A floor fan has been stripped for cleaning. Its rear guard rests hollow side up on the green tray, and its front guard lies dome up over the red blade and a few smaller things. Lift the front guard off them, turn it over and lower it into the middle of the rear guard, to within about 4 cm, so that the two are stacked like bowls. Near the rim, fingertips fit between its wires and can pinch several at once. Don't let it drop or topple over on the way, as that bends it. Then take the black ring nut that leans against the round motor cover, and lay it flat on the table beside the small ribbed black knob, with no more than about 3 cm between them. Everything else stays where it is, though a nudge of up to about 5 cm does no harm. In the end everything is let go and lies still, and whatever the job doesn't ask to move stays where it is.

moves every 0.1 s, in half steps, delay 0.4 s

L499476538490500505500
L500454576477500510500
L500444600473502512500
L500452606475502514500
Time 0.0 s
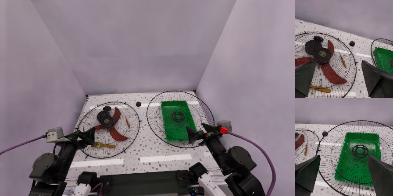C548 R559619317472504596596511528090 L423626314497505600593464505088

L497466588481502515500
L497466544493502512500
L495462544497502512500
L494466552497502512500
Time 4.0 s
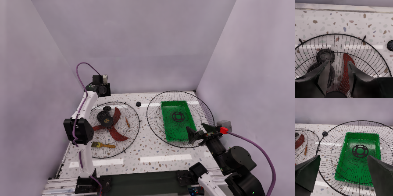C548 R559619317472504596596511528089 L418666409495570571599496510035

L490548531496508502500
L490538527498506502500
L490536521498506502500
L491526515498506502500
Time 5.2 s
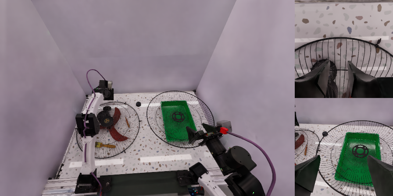C548 R559619317472504596596511528089 L416691417496578563600499507035

L493500512
L494496506
L494490506
L496488506
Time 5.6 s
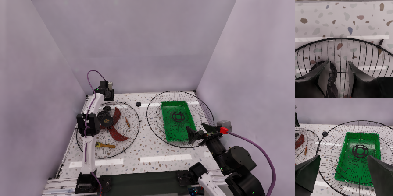C548 R559619317472504596596511528089 L416693418496578563600500507035

L496488506
L496488506
L496490504
L498492502
L500498500
hold
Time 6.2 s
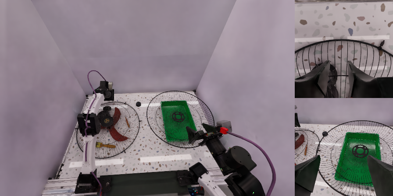C548 R559619317472504596596511528089 L416694419497578563600500506035

hold
hold
hold
hold
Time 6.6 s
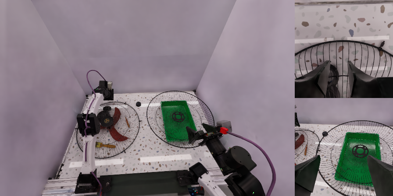C548 R559619317472504596596511528089 L415693419497577563600499505035

L500502498500500500514
L500508498500500500514
L500516498500500500511
L500522498
L500526498
L500520504
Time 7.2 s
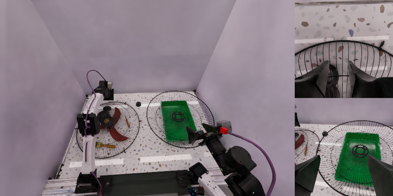C548 R559619317472504596596511528089 L415693419497577563600499505047

L500516506
L499508508506500500500
L499510508508500501500
L500510504506500500500
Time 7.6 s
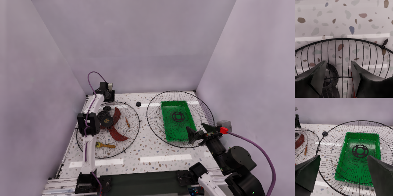C548 R559619317472504596596511528089 L416699418497580561600499505048

L498514502
L498514494
L499518488
L499522484
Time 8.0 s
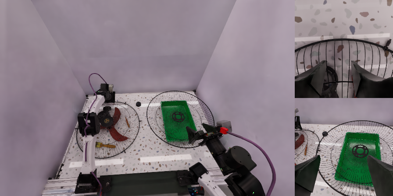C548 R559619317472504596596511528089 L416702419498578563600499504047

L498522480
L498522480494498502500
L498522480492498501500
L498522478492498501500
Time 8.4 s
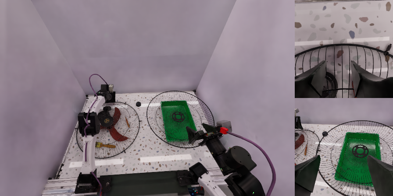C548 R559619317472504596596511528089 L416702421498576565600499504047

L498522478492498501500
L498522478492498501500
L500522480490498501500
L498522480490498501500
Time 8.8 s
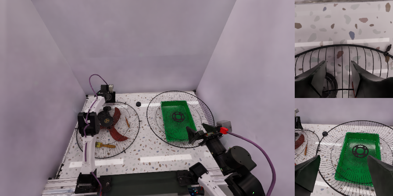C548 R559619317472504596596511528089 L416702421498575566600499504047

L500522480488500501500
L500522480490500499500
L500520480490500499500
L499520482490500499500
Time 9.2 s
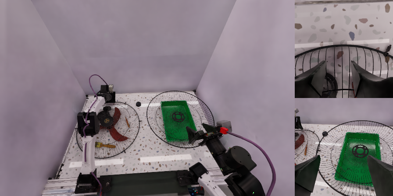C548 R559619317472504596596511528089 L416702421498574567600499504047

L499518484490500499500
L499518484490500499500
L499518484490500499500
L501518484490500499500
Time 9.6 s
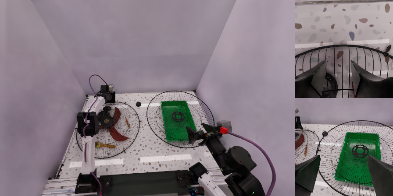C548 R559619317472504596596511528089 L416702421498574567600499504047

L499518484490500499500
L499518484490500499500
L499518484490500499500
L499518484490500499500
L499518484490500499500
L501518484490500499500
L499518484490500499495
L499518484490500499495
L501518484490500499495
L501518486492498499495
L501516486492500499495
L501518486490500499495
L501516486492500499509
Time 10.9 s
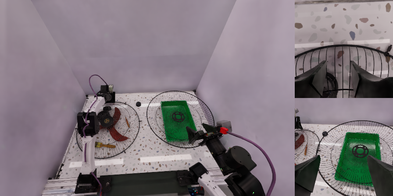C548 R559619317472504596596511528089 L416702421498574567600499504045

L501516486492500499500
L501516490494500500500
L501516490494500500500
L501516490494500500500
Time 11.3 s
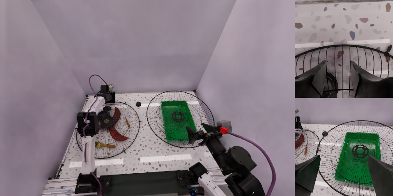C548 R559619317472504596596511528089 L416702420498575566600500504045

L501516490494500500500
L501516490494500500500
L501516490494500500500
L501516490494500500500
L501516490494500500500
L501516490494500500500
L501516490494500500500
L501516490494500500500
L500508496496500500490
L500500500500500500490
L500474496504500500490
L500448494510500501490
L501424490514500501490
L500400494520500502490
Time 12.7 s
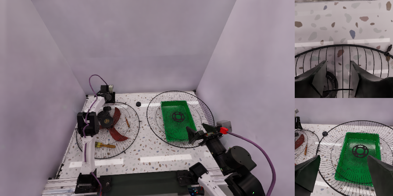C548 R559619317472504596596511528089 L416702420498575566600500504045

L502372502530500500490
L501344514540500501490
L500344532544500501490
L498348552548500502490
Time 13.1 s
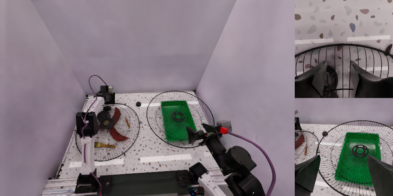C548 R559619317472504596596511528089 L416702413498579561600499504045

L499350570554500502490
L498352576556500502490
L498352576556500502490
L498352578556500502490
